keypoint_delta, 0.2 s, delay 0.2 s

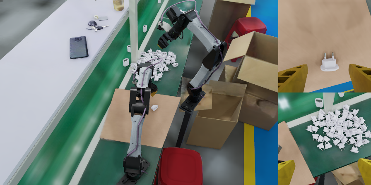R 157 789 1077, -40 87 30, 60 0 80, 94. L 58 1030 838, 12 99 -5, 73 -5 68, 62. Camera 1102, 0 76 65, 100 0 0

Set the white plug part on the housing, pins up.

L510512504517498472512490464
